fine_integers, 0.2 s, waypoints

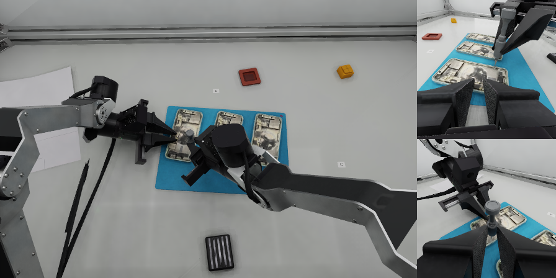R 356 58 61, 57 60 -56, 72 -69 0, 16. L 393 112 20, 4 -86 -52, -100 -5 1, 19. Camera 106 23 636, 41 0 -91, -1 -100 0
35587,5773,6081,-22962,-9723,-12076,1586,39278,11161,2044,16494,-15497,9178,1878

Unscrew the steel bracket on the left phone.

35338,4960,4913,-22737,-10558,-11386,0,38970,11233,1161,16641,-15500,8904,1834
